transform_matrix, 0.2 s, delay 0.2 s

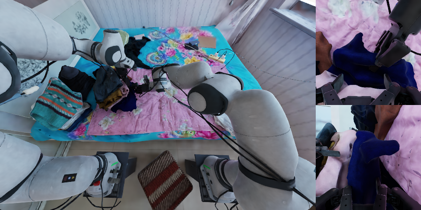R 555 269 104, -6 99 -15, 6 -15 -99, 44. L 570 290 165, -7 10 -99, -81 -58 0, 89. Camera 75 5 715, 48 3 -88, 3 -100 -2
right matrix: 0.996 0.062 -0.061 0.555 0.070 -0.149 0.986 0.269 0.052 -0.987 -0.153 0.104; gripper: 0.044
left matrix: 0.576 -0.814 -0.073 0.570 -0.807 -0.581 0.104 0.290 -0.127 -0.001 -0.992 0.165; gripper: 0.089

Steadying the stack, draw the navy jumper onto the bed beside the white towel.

right matrix: 0.996 0.070 -0.051 0.564 0.060 -0.129 0.990 0.200 0.063 -0.989 -0.132 0.098; gripper: 0.004
left matrix: 0.577 -0.812 -0.086 0.566 -0.803 -0.584 0.118 0.305 -0.146 0.001 -0.989 0.153
